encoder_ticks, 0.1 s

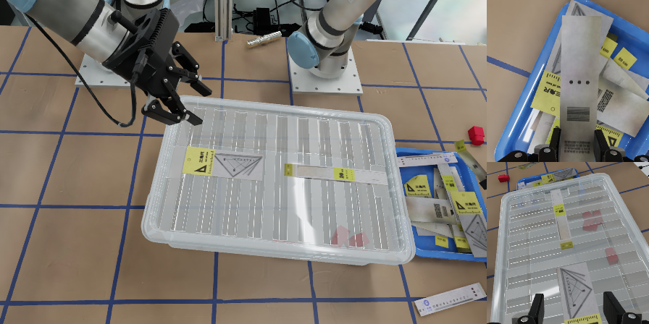R joints 93 -90 98 -105 -48 -68, 498 -36 377, 6 67 -74, 96 -23 -14, 59. L joints -47 -111 -92 -69 87 22, 540 676 160, 1 -7 -100, 35 -93 7, 34. Camera 870 7 830, -49 6 -87, 2 100 6
3105,1020,3161,855,1507,1279,59,1515,785,1001,1261,3033,2298,34

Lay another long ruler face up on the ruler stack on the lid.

3175,1043,3025,896,1550,1691,60,1543,821,1158,884,2856,2086,23
